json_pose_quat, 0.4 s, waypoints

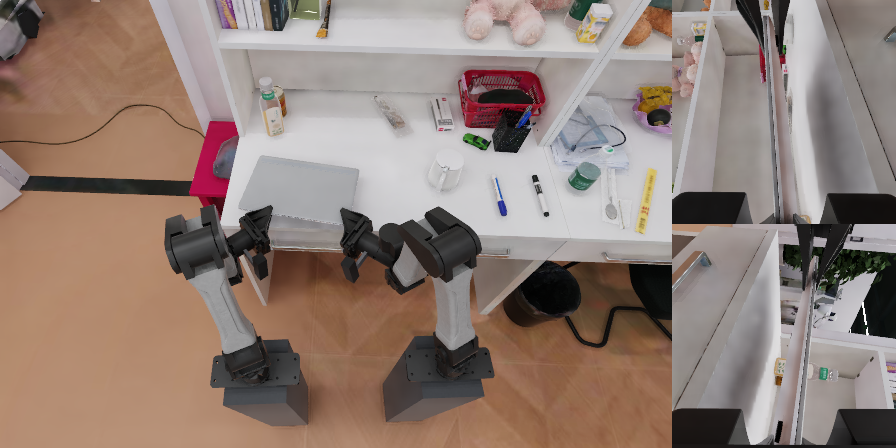R 386 2 75, 62 77 -15, 3 17 99, 15. L 400 209 80, 60 -79 -10, -2 10 -99, 12. Camera -170 47 959, 51 -2 -86, -3 -100 0
{"right": {"position": [0.386, 0.002, 0.075], "rotation": [0.242, 0.222, 0.725, 0.605], "gripper": 0.015}, "left": {"position": [0.400, 0.209, 0.080], "rotation": [0.227, -0.220, 0.707, -0.632], "gripper": 0.012}}

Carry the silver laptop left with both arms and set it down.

{"right": {"position": [0.394, 0.008, 0.103], "rotation": [0.303, 0.174, 0.710, 0.611], "gripper": 0.000}, "left": {"position": [0.407, 0.212, 0.109], "rotation": [0.268, -0.153, 0.710, -0.633], "gripper": 0.000}}
